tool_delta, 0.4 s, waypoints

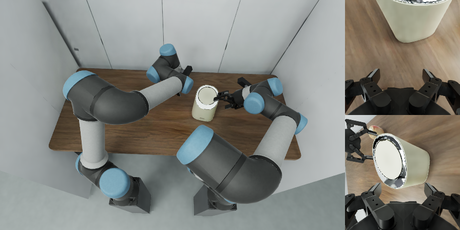R 262 851 559, -58 79 22, 79 61 -10, 85. L 72 927 708, 32 94 -10, -48 7 -88, 85. Camera 1010, 1 87 50, 100 -1 0

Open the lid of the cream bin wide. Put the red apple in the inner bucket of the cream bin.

R508397542485514492500 L432440447485465544492
